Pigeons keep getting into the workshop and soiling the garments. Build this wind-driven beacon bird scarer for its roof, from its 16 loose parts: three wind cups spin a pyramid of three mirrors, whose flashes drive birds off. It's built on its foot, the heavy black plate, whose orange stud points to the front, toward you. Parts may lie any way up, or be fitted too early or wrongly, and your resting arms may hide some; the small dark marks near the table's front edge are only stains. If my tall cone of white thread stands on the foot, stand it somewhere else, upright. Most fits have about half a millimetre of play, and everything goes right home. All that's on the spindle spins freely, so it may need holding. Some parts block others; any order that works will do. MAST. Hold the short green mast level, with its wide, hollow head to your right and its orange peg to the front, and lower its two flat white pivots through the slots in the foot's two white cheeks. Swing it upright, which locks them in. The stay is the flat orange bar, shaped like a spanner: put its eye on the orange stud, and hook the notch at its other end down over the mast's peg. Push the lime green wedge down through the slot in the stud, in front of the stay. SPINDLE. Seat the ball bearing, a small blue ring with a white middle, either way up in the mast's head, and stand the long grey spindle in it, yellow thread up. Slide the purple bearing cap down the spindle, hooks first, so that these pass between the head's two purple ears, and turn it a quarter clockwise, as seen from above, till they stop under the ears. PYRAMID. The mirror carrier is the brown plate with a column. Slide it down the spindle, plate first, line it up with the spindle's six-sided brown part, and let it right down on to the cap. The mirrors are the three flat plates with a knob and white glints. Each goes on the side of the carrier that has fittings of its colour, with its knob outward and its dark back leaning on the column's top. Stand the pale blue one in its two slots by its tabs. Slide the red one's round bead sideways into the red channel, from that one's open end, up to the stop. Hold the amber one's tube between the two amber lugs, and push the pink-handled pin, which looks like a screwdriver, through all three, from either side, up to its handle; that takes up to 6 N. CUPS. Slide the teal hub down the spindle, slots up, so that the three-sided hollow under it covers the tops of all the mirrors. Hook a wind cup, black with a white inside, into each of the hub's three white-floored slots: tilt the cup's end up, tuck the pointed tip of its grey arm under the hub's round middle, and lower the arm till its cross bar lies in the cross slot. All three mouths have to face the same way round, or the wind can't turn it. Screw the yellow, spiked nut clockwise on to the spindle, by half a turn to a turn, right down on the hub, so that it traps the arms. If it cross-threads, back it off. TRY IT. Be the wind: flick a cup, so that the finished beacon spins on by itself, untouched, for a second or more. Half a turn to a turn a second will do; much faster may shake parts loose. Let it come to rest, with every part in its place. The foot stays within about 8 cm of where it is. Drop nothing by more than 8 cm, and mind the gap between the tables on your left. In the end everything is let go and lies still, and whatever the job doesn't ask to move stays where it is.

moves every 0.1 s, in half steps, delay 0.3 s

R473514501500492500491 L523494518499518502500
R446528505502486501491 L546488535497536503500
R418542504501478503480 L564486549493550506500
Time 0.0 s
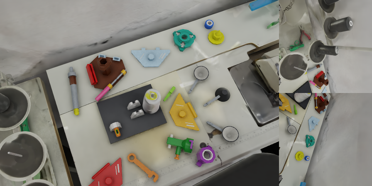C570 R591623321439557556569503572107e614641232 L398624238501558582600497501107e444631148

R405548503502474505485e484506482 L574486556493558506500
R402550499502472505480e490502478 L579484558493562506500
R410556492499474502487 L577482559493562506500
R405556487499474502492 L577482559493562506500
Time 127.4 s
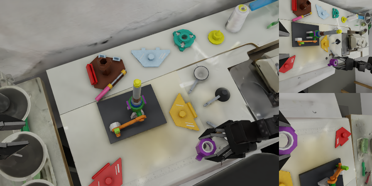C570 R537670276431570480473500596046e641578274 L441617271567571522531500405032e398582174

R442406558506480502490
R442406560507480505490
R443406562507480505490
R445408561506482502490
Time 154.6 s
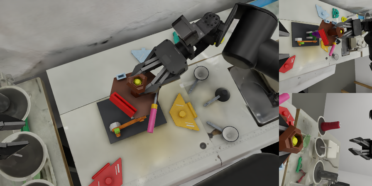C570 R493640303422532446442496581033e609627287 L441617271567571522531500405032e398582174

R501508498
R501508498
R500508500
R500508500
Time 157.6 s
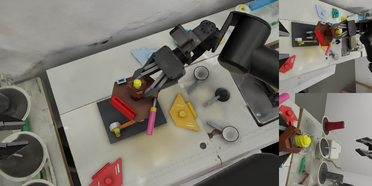C570 R493647303422532446442497581033e608629285 L441617271567571522531500405032e398582174

R500506500
R500506500
R500506500
R500504500
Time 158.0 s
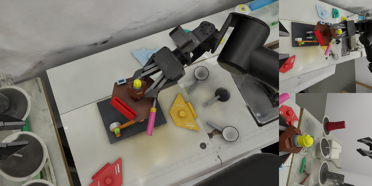C570 R493648303422532446442497581033e608629285 L441617271567571522531500405032e398582174

R500504500
R500506500
R500506500
R500506500
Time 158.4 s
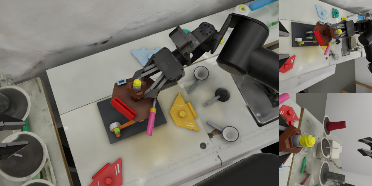C570 R493649303422532446442497581033e607629285 L441617271567571522531500405032e398582174

R500506500
R500506500
hold
hold
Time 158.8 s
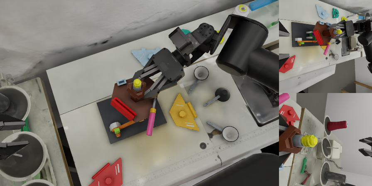C570 R493650303422532446442497581033e607630285 L441617271567571522531500405032e398582174

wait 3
L526512505491490505500
L551526509481478509500
L577534509475474513500
L584540512470468513500
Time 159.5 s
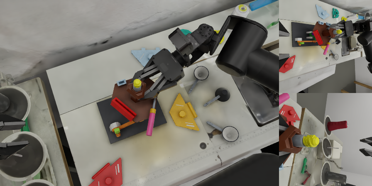C570 R493650303422532446442497581033e607630285 L444619272565573523538496407032e397578178

L587544509469468515500
L587546511467468516500
L587546511467468516500
L585548515467466516500
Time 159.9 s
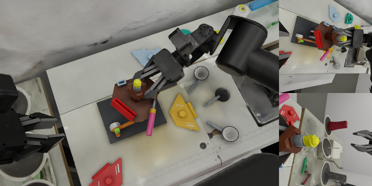C570 R493650303422532446442497581033e607630285 L462627275552582522561482423032e398565195

L585548515468466514500
L584550512468466514500
L584550512468466514500
L581552513468466514500
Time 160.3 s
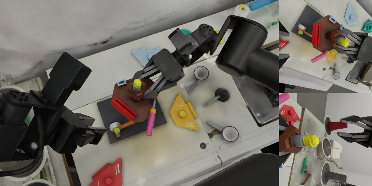C570 R493650303422532446442497581033e607630285 L480636278538591513581474447032e407551222

L569544512473470512500
L560538508476476511500
L541526507483484508500
L528518506491490505500e520522530
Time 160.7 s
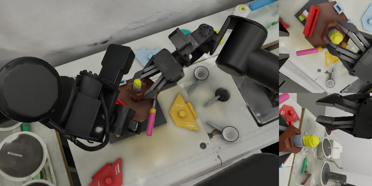C570 R493650303422532446442497581033e607630285 L496644281528596501593473474032e420547242

L512508503497494503500e501520513
L507502499
hold
hold
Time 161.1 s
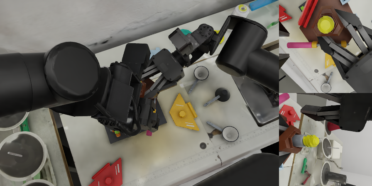C570 R493650303422532446442497581033e607630285 L501647281525597497595475482032e426548249

hold
L504510502
L504520500
L505524498
L503522497e490532509
L503520497e486534507
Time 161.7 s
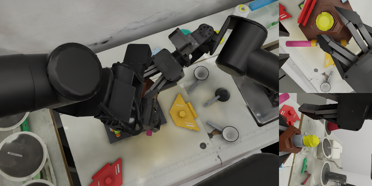C570 R493650303422532446442497581033e607630285 L502649282525597498595475482032e426551251

L505516498
L503510499
L502510501
L503512499e492524503
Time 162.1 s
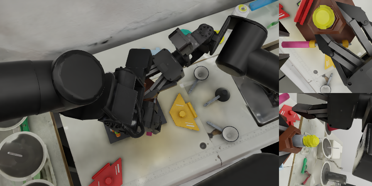C570 R493650303422532446442497581033e607630285 L502653281525597497595475482032e425555252

L503514499e491528505
L504510500
L502508501
L502508501
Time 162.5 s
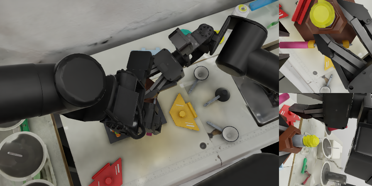C570 R493650303422532446442497581033e607630285 L502655281525597497595475482032e424558253

L503508499
L503508499e493522501
L501508498e491526500
L503506499496500498500
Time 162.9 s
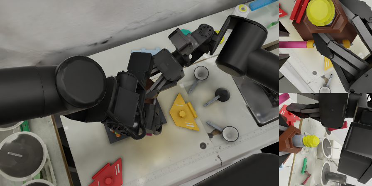C570 R493650303422532446442497581033e607630285 L503656282525597497595475482032e424560253

L502506501
L502506501
L503506499
L503506499
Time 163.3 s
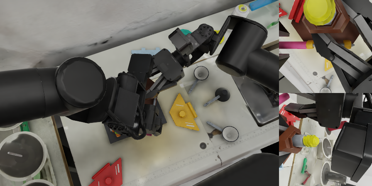C570 R493650303422532446442497581033e607630285 L503658282525597496595475482032e423563253

L501506498e492518499
L501506498e490522498
L503506499
L502506501
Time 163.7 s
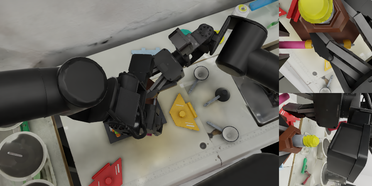C570 R493650303422532446442497581033e607630285 L503659281525597496595475482032e423564254

L502504501
L500502500500500500467
L500502500500500500467
L500502500500500500479
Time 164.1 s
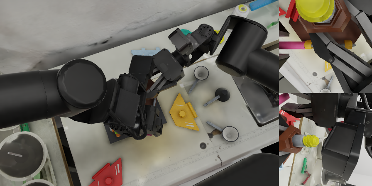C570 R493650303422532446442497581033e607630285 L503660281525597496595474482027e422566254

L500502500500500500487
L500502500500500500487
L500502500500500500487
hold
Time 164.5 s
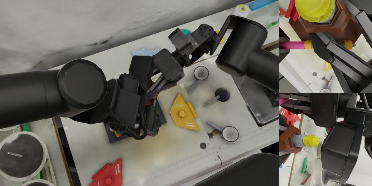C570 R493650303422532446442497581033e607630284 L503660281525597496595474482014e422567253

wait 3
L499500493
L497500486
L496500479
L494500473
L496500474
L495500476
L495500476e484512487
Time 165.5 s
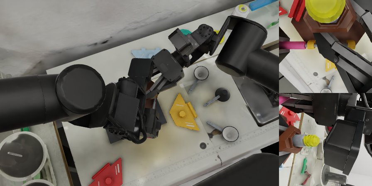C570 R493650303422532446442497581033e607630284 L503660278526597496595474483014e420567252

L495500476e482514486
L497500477
L497500477
L496500479
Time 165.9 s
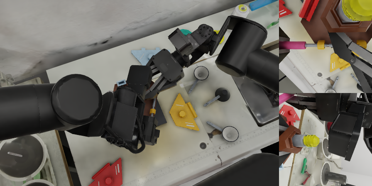C570 R493650303422532446442497581033e607630284 L502660274525597496595474483014e418568250

L496500479
L496500479
L496500479
L494500478
